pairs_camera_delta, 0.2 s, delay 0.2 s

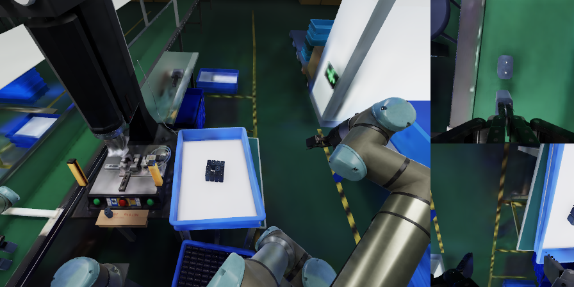R 382 12 733, -1 24 97, -100 -1 0, 88. L -895 425 850, 1 67 74, -100 0 1, 4. Camera 997, -1 -67 -74

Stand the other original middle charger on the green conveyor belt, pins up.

L: position x=+0 y=+10 z=+11 rotation rx=+0.0 ry=-0.1 rz=-0.1 grip=-3
